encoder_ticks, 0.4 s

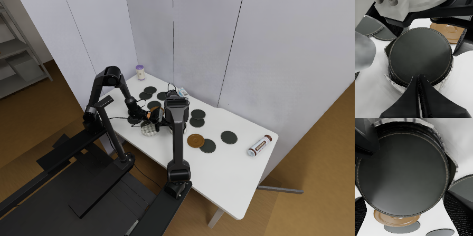R joints 38 122 -85 -17 67 -46, 313 -103 55, 1 -32 -95, 100 8 -2, 97. L joints -46 119 -36 8 -51 1, 279 -31 48, 49 -71 -50, -82 -57 0, 0. Camera -265 -489 890, 54 39 -74, 59 -81 0
2484,3440,1084,1851,2808,1521,97,1527,3405,1639,2139,1470,2065,0

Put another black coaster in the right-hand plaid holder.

2491,3444,1074,1851,2811,1528,100,1527,3405,1639,2139,1470,2065,0
